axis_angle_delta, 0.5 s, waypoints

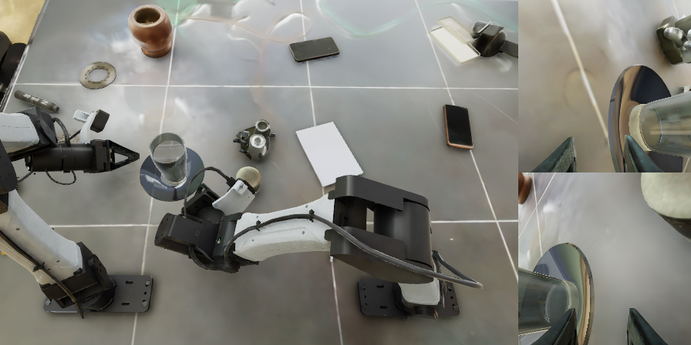R 207 110 46, 84 18 -52, -29 -65 -70, 33. L 295 296 43, 35 -77 -54, -29 -64 71, 32. Camera -84 25 720, 46 -4 -89, 1 -100 4

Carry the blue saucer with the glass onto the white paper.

right position: 2.9 2.4 -2.1; rotation: -0.25 0.78 0.58 0.7; gripper: 2.6
left position: 0.1 -3.5 -1.4; rotation: 0.02 0.74 0.67 1.0; gripper: 2.6
